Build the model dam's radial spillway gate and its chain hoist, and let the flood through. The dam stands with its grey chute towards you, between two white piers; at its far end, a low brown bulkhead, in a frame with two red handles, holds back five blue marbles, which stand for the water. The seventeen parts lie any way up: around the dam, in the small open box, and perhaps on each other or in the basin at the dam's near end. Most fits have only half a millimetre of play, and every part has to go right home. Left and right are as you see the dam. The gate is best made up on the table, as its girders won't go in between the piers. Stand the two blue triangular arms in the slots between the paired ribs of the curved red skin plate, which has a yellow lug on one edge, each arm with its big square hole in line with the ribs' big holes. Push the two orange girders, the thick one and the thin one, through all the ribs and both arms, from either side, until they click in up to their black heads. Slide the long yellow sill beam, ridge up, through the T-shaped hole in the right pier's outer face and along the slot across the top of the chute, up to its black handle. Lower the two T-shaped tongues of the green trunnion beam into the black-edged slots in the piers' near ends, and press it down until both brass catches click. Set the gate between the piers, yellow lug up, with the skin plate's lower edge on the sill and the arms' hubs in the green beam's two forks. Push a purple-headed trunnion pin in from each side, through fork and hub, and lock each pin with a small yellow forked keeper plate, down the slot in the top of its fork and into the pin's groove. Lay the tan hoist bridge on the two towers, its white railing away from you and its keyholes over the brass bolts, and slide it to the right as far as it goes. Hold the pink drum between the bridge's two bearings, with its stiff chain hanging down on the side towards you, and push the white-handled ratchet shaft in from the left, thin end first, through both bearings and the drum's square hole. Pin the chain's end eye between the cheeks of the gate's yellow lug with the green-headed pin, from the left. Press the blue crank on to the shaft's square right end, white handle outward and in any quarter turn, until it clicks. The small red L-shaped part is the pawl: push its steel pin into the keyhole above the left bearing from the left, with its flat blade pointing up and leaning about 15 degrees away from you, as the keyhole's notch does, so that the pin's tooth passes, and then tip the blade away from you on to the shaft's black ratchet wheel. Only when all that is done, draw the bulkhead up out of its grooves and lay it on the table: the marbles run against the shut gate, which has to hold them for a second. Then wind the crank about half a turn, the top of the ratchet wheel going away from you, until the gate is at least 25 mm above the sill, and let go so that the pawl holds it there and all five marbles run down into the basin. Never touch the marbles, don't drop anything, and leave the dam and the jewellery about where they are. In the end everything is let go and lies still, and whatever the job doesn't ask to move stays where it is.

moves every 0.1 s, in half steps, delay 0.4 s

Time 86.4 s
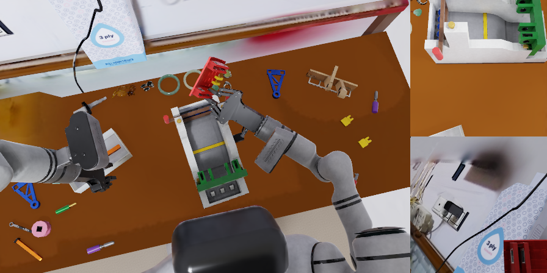C576 R510675322418499557550449570017e597673228 L452676273524597508532500405026e400620233

R597552536471530473490e353592406
R606564532464530469490e289666343
R584572498449528482490e272694347
R582596473435524479490e288680394
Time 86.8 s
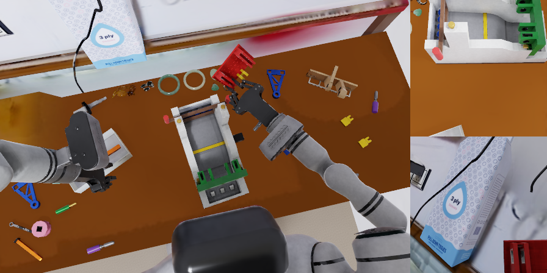C576 R523681330434517574563458566017e615661234 L452676273524597508532500405026e400620233

R571616446423518477490e310658442
R538626410416502480490e342624492
R506630380411490486490e391572539
R483608384422484491490e454518568
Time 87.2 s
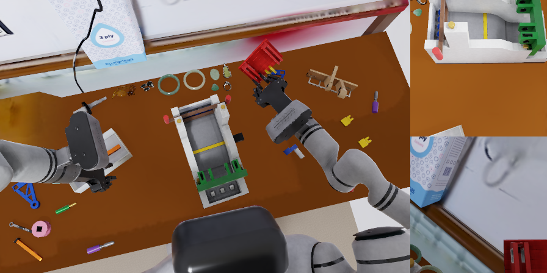C576 R543691339457539581568454558017e618656239 L452676273524597508532500405026e400620233

R497572421446486486490
R508556446460488485490
R503552449466488488490
R497542456471488492490
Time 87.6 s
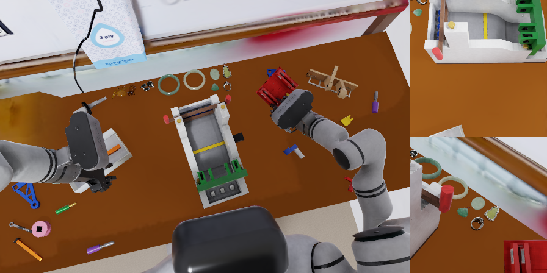C576 R555713325472580553565475572017e601671240 L452676273524597508532500405026e400620233

R496536462475490492490
R496530481487494495490
R495526493494496499490
R496514499
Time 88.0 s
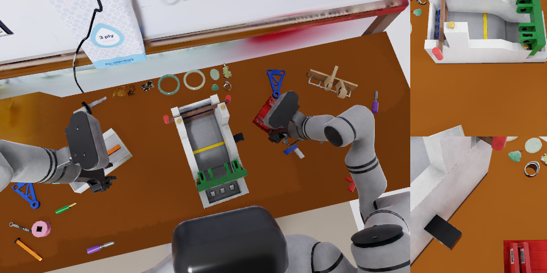C576 R556726312476594523557494582017e600669251 L452676273524597508532500405026e400620233

R496502501
R495498503
R497498503
R497498503
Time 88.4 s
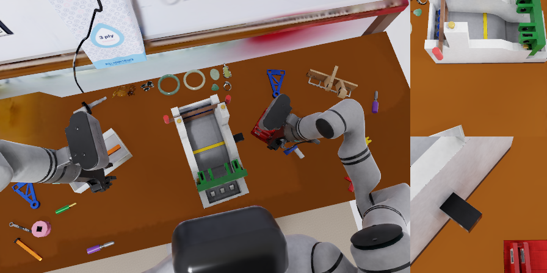C576 R556732308479597513553500585017e599668254 L452676273524597508532500405026e400620233

R497498503
R497498503
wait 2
R500504502
R500508502
R500512498
R501512496
R502512498
R502512498
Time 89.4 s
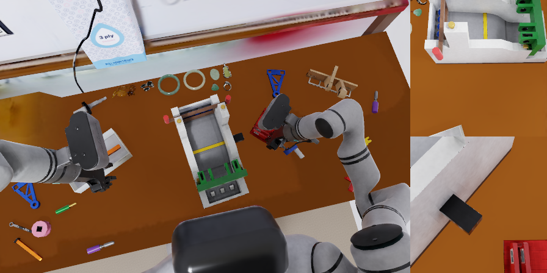C576 R555733308478597513553500585017e598669254 L452676273524597508532500405026e400620233

R502510498500500500514
R501506496500500500511
R503504495498500500509
R503502497
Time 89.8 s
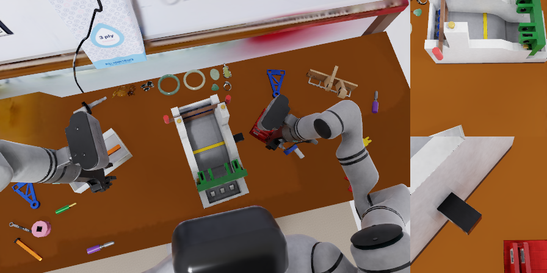C576 R555735308478597514553500585017e598669253 L452676273524597508532500405026e400620233

R502502498
R502502498
hold
hold
